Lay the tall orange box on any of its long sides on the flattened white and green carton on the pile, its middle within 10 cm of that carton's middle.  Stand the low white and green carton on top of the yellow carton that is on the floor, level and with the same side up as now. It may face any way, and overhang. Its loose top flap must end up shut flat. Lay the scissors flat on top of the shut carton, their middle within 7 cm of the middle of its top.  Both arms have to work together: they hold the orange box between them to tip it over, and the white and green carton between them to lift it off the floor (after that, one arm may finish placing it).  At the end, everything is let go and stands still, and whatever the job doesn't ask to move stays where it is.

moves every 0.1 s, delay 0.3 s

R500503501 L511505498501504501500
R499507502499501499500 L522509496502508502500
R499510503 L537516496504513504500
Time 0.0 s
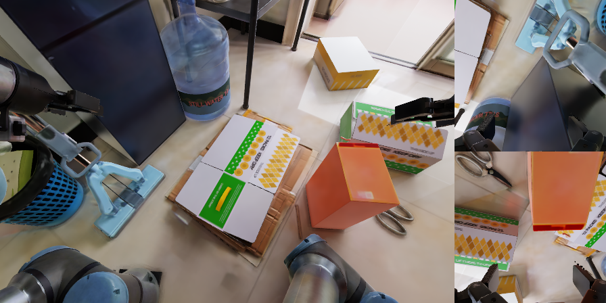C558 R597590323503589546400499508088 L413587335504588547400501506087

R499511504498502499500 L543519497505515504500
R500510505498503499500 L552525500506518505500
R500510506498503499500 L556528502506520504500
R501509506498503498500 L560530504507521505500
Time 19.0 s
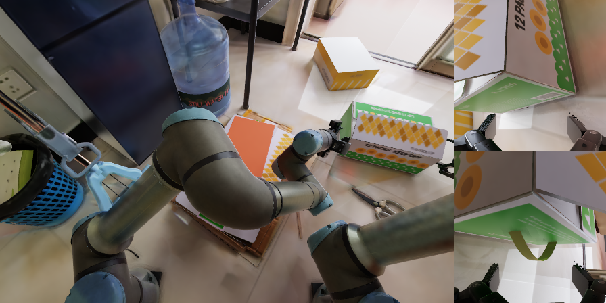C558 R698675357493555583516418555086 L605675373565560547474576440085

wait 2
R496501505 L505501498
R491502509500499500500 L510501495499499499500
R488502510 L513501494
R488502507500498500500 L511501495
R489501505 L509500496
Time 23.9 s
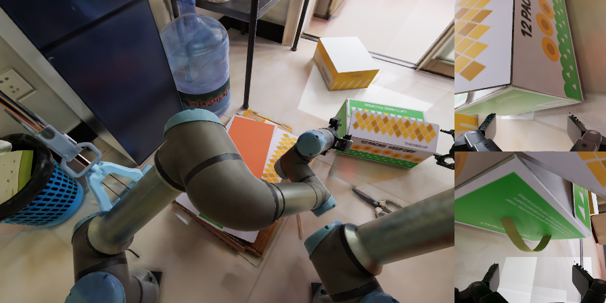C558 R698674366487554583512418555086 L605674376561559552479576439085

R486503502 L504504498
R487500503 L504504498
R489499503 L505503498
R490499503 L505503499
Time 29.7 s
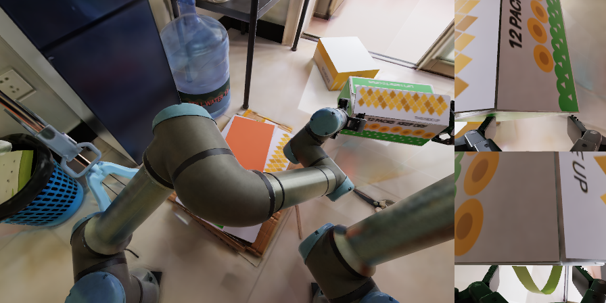C558 R686653385481554582508417556086 L608654387557560556482576437085

R497488538500494500500 L504487522500497499500
R497491536500495501500 L504489521500497499500
R497492535500495501500 L504490519500497499500
R496493532500496501500 L503493518
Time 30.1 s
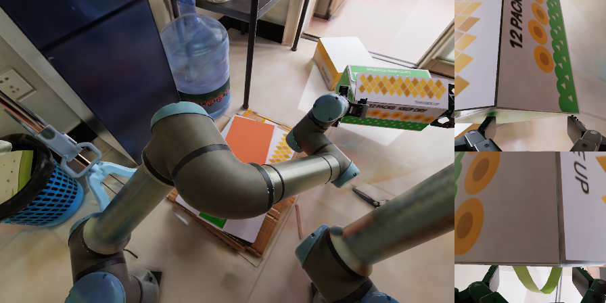C558 R686649397477554581505417556086 L608649395556559558486576436085

R496493531500496500500 L503493517500498499500
R496495528500496500500 L503494516
R497495527500496500500 L504495515499498499500
R496496524500496500500 L503496514
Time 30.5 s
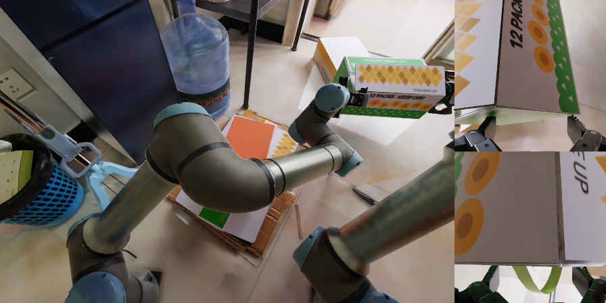C558 R686645409472554580502417556086 L608645402554559560489576436085

R496496522500497500500 L503496512500499499500
R495497519 L503497510
R495498518500498501500 L503497509500499499500
R495500512 L502499505
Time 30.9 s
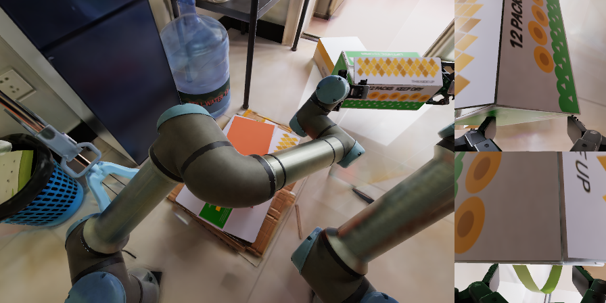C558 R686643418469554579500417556086 L608643409553559561491576435085

R496500506 L503500501
R496500502 L502501498
R496500502 L503501498
R496500502 L503500497
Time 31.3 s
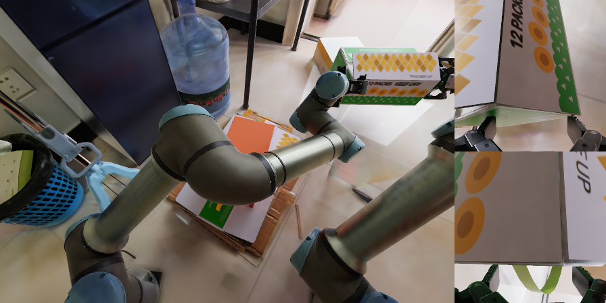C558 R686642423468554578499417556086 L609642412553558562493576435085

R497500502 L503499498
R497500502 L503499497
R497500502 L503499497
R497500501 L503500497
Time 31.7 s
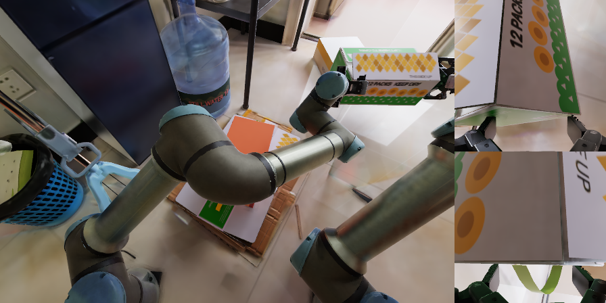C558 R686642423468554578499417556086 L608643412552558562493576435085

R497500501 L503500497
R497500501 L503500497
R497500501 L503500497
R497500501 L503499497
R496500505 L503499500
R496499509 L503498503
R496498515500498500500 L502497507
R495498517 L502498508500500500500
R495498519500497500500 L502498510500499499500
R494498520 L502498512
R493498524500497501500 L501498515
R493498526500497501500 L500498517500499500500
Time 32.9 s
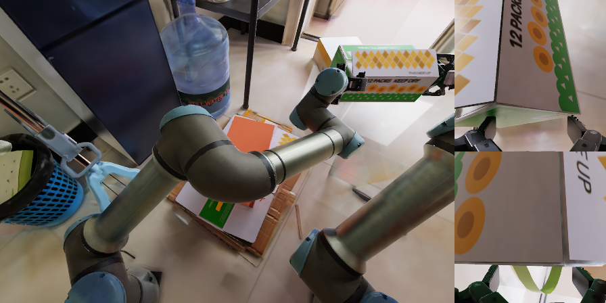C558 R685641427467554578498417556086 L608641415552558563493576435085

R492498529500497500500 L499498519
R491497530500497500500 L498498520500499499500
R489498531 L497498523
R489499532500498501500 L497499524
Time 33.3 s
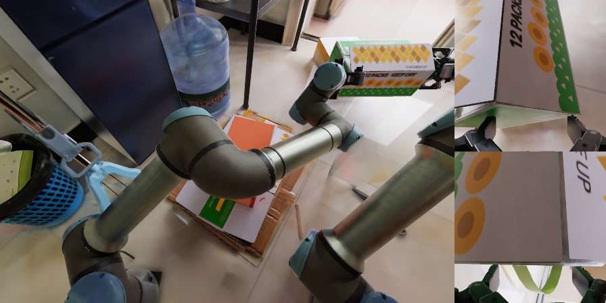C558 R684640435465554577497417556086 L608640422551558564495576435085

R488500532 L495499527500500499500
R487500532 L494500527499501499500
R486502529 L493502526
R486503527 L493503524
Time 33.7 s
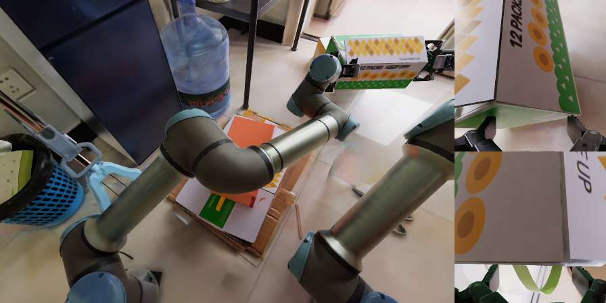C558 R682639448463553576496417556086 L605639432551557564497576435085

R486503525 L493504520500501499500
R486504523 L494504519
R487505520 L494505516
R488505518 L495505515500502500500
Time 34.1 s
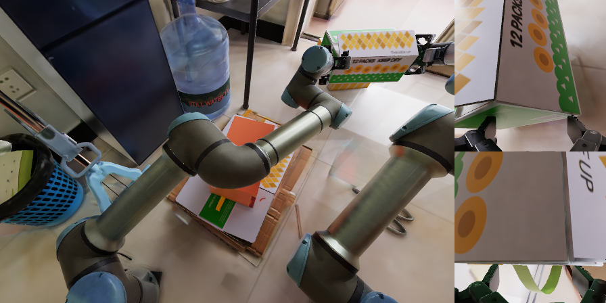C558 R679640456463554576496417556086 L602639441552557564497576435085

R489505517 L496506512
R489505515 L496505511
R490505513 L497506509
R490505511 L497506508
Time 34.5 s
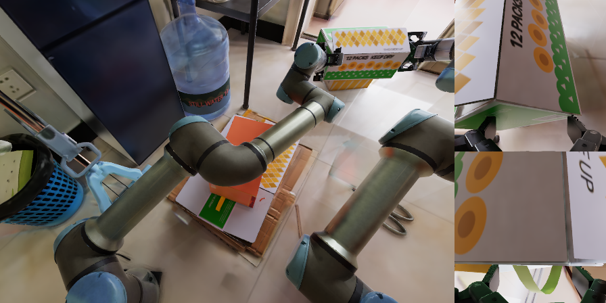C558 R675641463463554576496417556086 L599641448553557563497576435085

R491505510 L499506506
R491505508 L499505504
R492504507 L500505503
R493505506 L500505502
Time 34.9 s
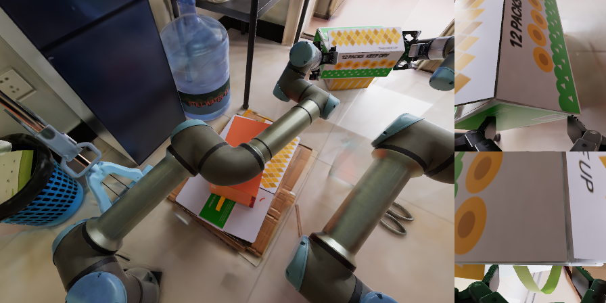C558 R673643468463554576496417556086 L597643452553557563497576435085

R494503505 L501504500
R495502503 L502502498
R495500502 L503501498
R496501501 L503496498
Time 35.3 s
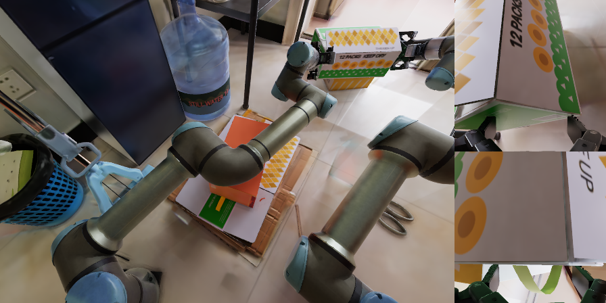C558 R672644469463554576496417556086 L596644454553557563497576435085

R496501501 L503497498
R496500501 L503502498
R496498502 L503498498
R496498502 L503500498
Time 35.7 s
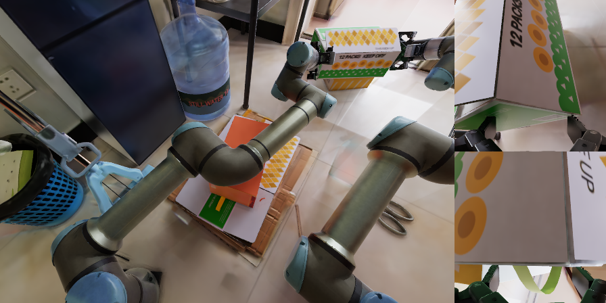C558 R672644469463554576496418556086 L596644454553557563497576435085

R496498502 L503502497
R496501501 L503499497
R496501501 L503500497
R496501501 L503496498
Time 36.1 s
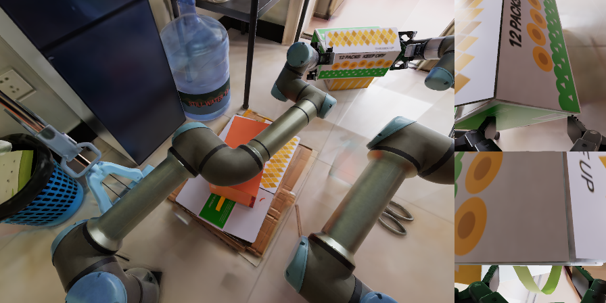C558 R672644469463554576496417556086 L596644454553557563497576435085

R496498501 L503496498
R496498501 L503498498
R496497501 L503501497
R496497502 L504501497
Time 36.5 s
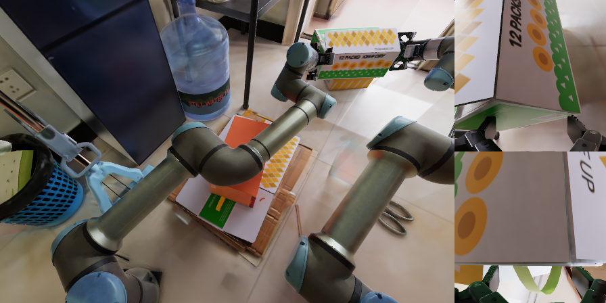C558 R672645469463554576496418556086 L596644454553557563497576435085

R496497502 L504500497
R496497502 L504497498
R496501501 L503502497
R496501501 L503501497
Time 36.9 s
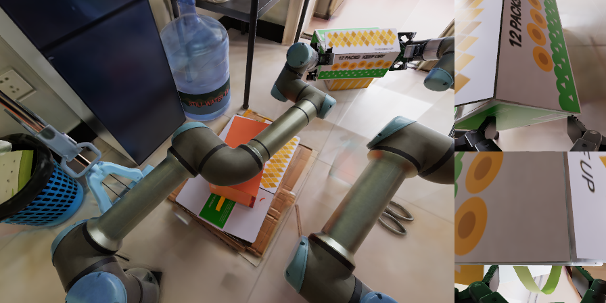C558 R672644469463554576496417556086 L596644454553557563497576435085

R496501501 L503500497
R496499501 L504496498
R496499501 L503497498
R496498501 L503500498
